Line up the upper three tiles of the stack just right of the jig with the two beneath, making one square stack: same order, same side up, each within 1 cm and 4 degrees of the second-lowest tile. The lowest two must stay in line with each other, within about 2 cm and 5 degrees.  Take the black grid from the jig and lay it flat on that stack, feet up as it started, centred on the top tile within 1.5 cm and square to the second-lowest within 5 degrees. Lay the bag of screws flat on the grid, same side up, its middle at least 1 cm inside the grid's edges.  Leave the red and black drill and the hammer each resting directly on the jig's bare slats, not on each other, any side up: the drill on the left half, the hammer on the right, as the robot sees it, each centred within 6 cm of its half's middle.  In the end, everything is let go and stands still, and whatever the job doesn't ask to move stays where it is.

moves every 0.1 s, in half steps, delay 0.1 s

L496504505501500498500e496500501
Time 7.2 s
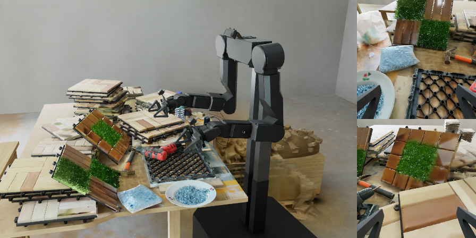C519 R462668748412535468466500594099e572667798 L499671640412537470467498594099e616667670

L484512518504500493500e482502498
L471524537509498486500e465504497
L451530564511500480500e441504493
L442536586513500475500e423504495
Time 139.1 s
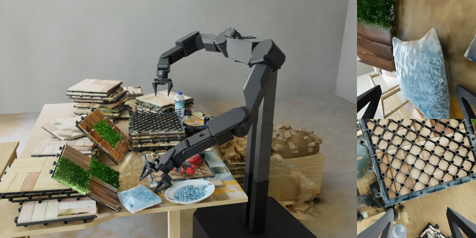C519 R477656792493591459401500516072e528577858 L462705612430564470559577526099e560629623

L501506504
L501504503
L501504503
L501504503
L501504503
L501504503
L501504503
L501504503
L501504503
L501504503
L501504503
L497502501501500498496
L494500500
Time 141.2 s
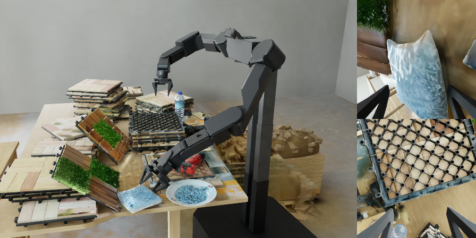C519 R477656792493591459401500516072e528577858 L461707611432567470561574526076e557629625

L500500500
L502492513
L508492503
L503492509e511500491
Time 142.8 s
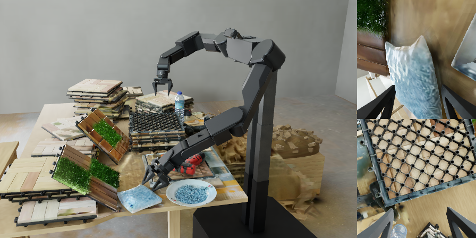C519 R477656792493591459401500516072e528577858 L462708614432567471562574526055e558630624

L495494496
L497496495
L499498496
L499498496
L499498496
L499498497
L499498497
L498496499
hold
L499498497
hold
hold
L497496501
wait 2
L494498498
L491498497
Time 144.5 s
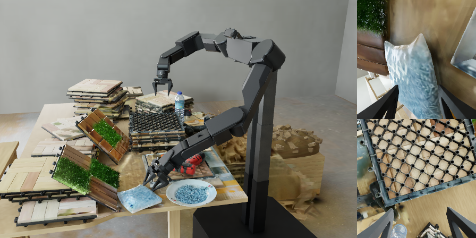C519 R477656792493591459401500516072e528577858 L463708613432568472562574526052e558629624

L489498496
L487498496
L485496495
L482496498
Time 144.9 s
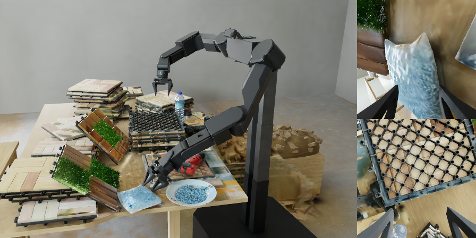C519 R477656792493591459401500516072e528577858 L462708611432568472563573527052e557629624

L479494506
L478492508
L476490509
L474490508
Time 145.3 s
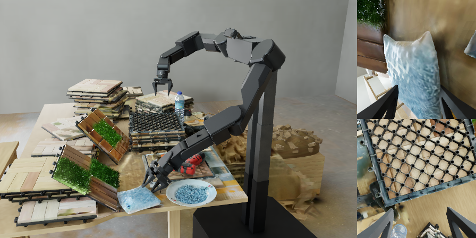C519 R477656792493591459401500516072e528577858 L462708609433569471563573527052e556628625

L472488509
L471486511
L468486514
L467484516
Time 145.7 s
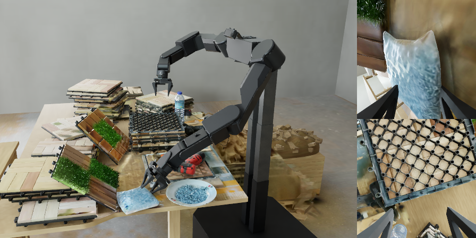C519 R477656792493591459401500516072e528577858 L461708608434569471563572528053e554627625

L468484519
L471486522498504506500
L471484522498504506500
L473484523501504504500
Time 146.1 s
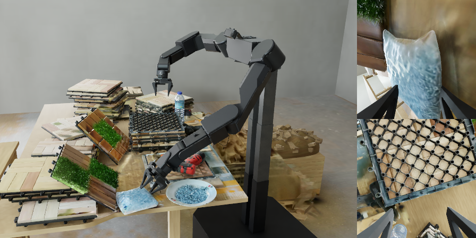C519 R477656792493591459401500516072e528577858 L460708607434569470563572527053e553627626

L473486523
L473486523501504504500
L475486523
L478486522
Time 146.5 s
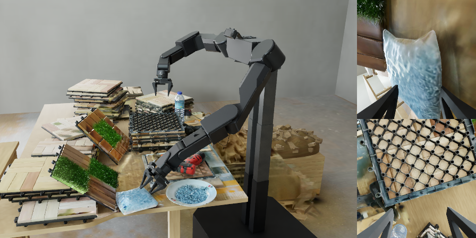C519 R477656792493591459401500516072e528577858 L460708607434569470563572527053e552627626

L478486522501504504500
L478486522
L478486522
L480488521
L482488517
L483488513
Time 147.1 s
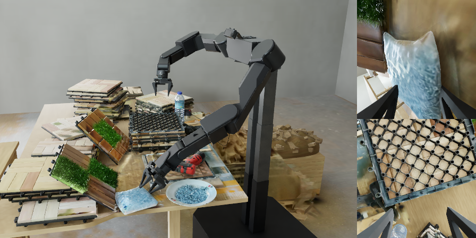C519 R477656792493591459401500516072e528577858 L459708608434569470563573527053e552627627

L485490512
L489490507
L490490505
L491492503
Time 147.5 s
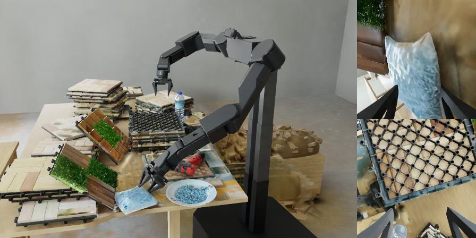C519 R477656792493591459401500516072e528577858 L458707609433569471563573527053e552627627

L492492504
L494492500
L497496497
L499496497
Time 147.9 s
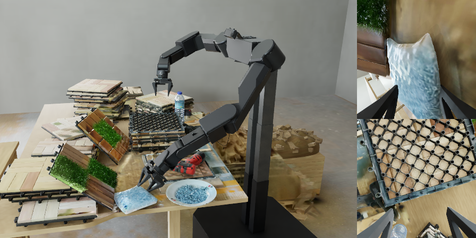C519 R477656792493591459401500516072e528577858 L457707610433568471563573526053e551627628

L499496497
L499496497
L499496497
L499496497
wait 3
L499496497499498504504
L497494495497498508500
L500498500499500508507
L506504500501502504505
L510510501499502504507
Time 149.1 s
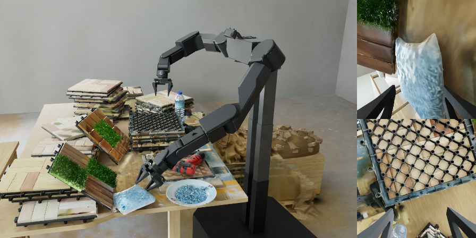C519 R477656792493591459401500516072e528577858 L455704609429564470559577525062e551627628

L513512498499500504505
L518516498499500502507
L520520496499500502505
L520520496499500502507
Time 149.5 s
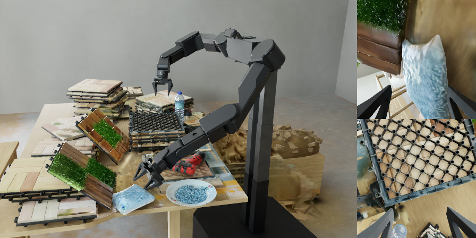C519 R477656792493591459401500516072e528577858 L453702609426559469555581523072e551627628

L523520495499500502505
L523522495499500502506
L523522495499500504500
L525522494499500504505
